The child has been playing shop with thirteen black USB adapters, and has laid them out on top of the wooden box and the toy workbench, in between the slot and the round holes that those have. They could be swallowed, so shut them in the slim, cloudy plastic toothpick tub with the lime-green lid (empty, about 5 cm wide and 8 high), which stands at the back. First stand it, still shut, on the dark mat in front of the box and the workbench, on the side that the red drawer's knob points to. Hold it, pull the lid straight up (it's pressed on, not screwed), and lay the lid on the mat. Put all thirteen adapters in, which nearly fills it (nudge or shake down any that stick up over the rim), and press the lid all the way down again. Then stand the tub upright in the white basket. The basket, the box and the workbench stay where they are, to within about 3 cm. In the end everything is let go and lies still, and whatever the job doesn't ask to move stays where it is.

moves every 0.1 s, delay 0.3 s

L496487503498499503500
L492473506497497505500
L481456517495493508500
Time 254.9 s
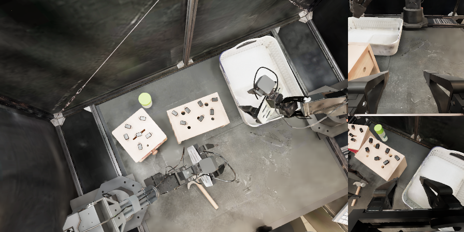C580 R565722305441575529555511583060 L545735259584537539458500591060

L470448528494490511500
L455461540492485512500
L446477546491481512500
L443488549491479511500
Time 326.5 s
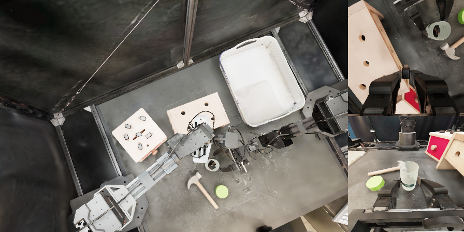C580 R540755246412524459458502591046 L525726268510600499500501600013

R502503501 L525522469501484496490
R502503501 L517524479501490498490
R502503501 L509524490501496499490
R502503501 L504523496
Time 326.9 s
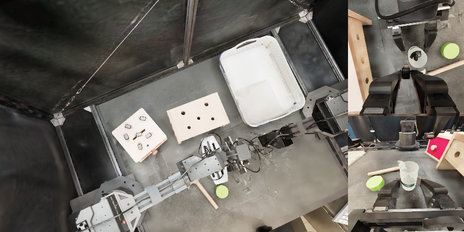C580 R540755246412524459458502591046 L536732253515599503469502595014

R502503501 L502520498
R502503501 L502518498
R502503501 L502511499
R502503501 L502505499
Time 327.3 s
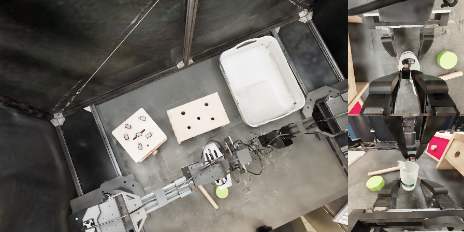C580 R540755246412524459458502591046 L539740250516599505463502593014

R502503501 L501502498
R502503501 L501501498
R502503501 L501501498
R502503501 L501501498
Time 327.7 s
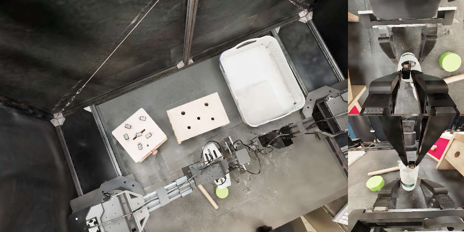C580 R540755246412524459458502591046 L539744250516599505463502593014

R502503501
R502503501
R502503501
R502503501
R502503501
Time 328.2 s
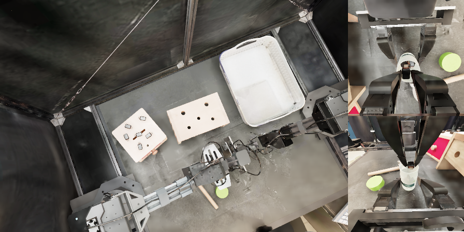C580 R540755246412524459458502591046 L539744249516599505463501593014

R502503501 L500500500500500500514
R502503501
R502503501
R501503502 L500500500500500500492
R502503501 L500499500500500500491
R502503501 L500500500500500500495
R502503501
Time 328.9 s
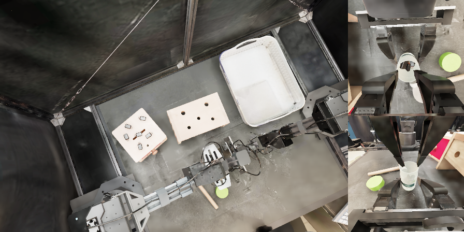C580 R540755246412524459458502591046 L539744249516599505463501593024

R502503501
R502503501
R502503501 L500485501
R502503501 L500470502
R502503501 L487456510500498499500
R502503501 L473449517500495499500
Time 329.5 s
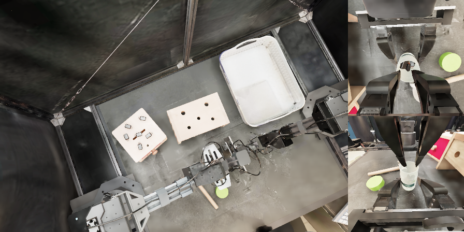C580 R540755246412524459458502591046 L539744249516599505463501593018

R501503502 L455453525500493500513
R502503501 L444459528499492501513
R502503501 L437471529499492502508
R502503501 L434481529498491503500
